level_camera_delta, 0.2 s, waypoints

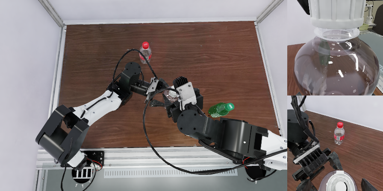R 99 508 139, -36 52 77, 90 -2 44, 69. L 101 606 142, 93 9 -34, -34 -2 -94, 64. Camera 786, -1 97 25, 100 1 0

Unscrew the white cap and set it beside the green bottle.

R499499502500500500499 L500501500499501501459
